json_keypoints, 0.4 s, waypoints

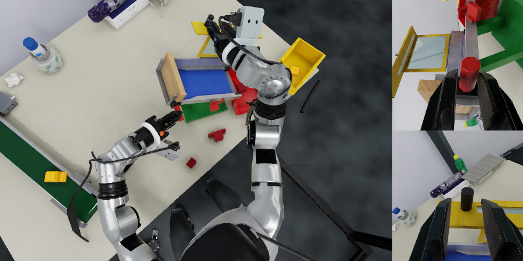R 415 -298 352, 96 -22 -20, -29 -84 -45, 30. L 332 -118 210, 11 -91 -41, 14 42 -90, 18. Camera 136 -33 823, 21 -16 -96, -60 -80 0
{"right": {"points": [300.2, -272.2, 376.0, 422.0, -277.3, 363.1, 407.7, -319.2, 340.5]}, "left": {"points": [319.4, -9.5, 259.7, 334.9, -110.0, 193.2, 329.6, -126.2, 227.6]}}

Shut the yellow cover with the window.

{"right": {"points": [325.1, -276.6, 362.9, 446.2, -283.9, 349.3, 433.0, -322.5, 328.5]}, "left": {"points": [317.9, 2.2, 264.1, 334.7, -94.8, 190.3, 327.6, -117.9, 239.2]}}
